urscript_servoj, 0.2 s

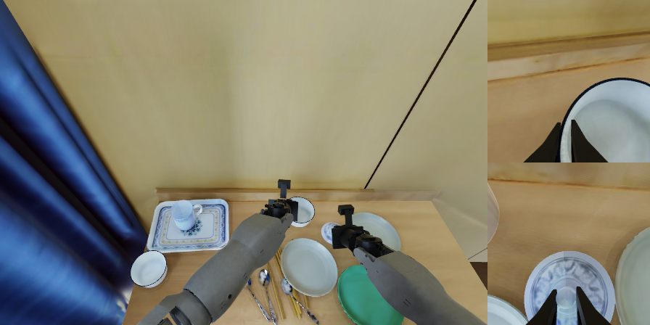R joints -2 -37 29 92 -52 -32 -23, 572 -263 84, 67 6 -74, 8 -100 0, 16. L joints 24 7 -47 -69 52 31 -28, 662 -92 100, 63 -28 -72, -23 -96 17, 9. Torso joints -170. Base. Camera 157 60 878, 69 1 -73, 0 -100 -1
servoj([-0.0393, -0.6456, 0.5072, 1.6131, -0.9019, -0.5556, -0.4085]) # right
rq_move(210) # right
servoj([0.4228, 0.1253, -0.8124, -1.2051, 0.8997, 0.5411, -0.4899]) # left
rq_move(229) # left
set_torso([-0.170])
set_base([0.000, 0.000, 0.0000])

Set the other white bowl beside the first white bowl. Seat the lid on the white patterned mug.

servoj([-0.0425, -0.6452, 0.5095, 1.6145, -0.9019, -0.5647, -0.4093]) # right
rq_move(255) # right
servoj([0.3708, 0.1680, -0.7881, -1.2802, 0.9090, 0.5404, -0.5268]) # left
rq_move(255) # left
